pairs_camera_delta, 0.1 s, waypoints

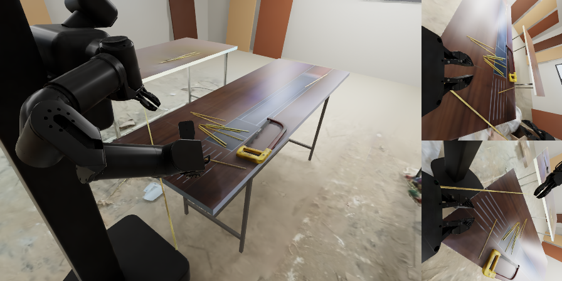R -79 103 915, -11 21 97, 98 -14 14, 27. L -281 -176 1260, 76 60 26, -33 70 -63, 27. Camera 714, 0 -83 -56

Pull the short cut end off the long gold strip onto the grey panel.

R: position x=-15 y=+33 z=-24 rotation rx=-4.0 ry=-3.7 rz=-1.6 grip=-1 | L: position x=+1 y=+14 z=-9 rotation rx=+1.1 ry=+2.5 rz=+5.8 grip=-1
